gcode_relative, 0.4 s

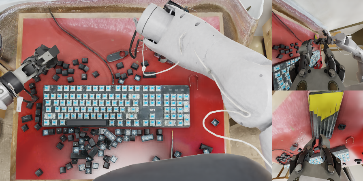R 526 -95 29, 11 -8 -99, -61 -80 0, 9. L 503 201 178, 62 -76 -20, -17 -38 91, 35. Camera 190 18 1005, 22 -2 -97, -11 -99 0

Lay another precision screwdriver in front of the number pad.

T1 G91 G1 X-1.4 Y1.7 Z-6.0
T2 G91 G1 X0.0 Y0.0 Z0.0 A0.0 B0.0 C0.0 S35.6
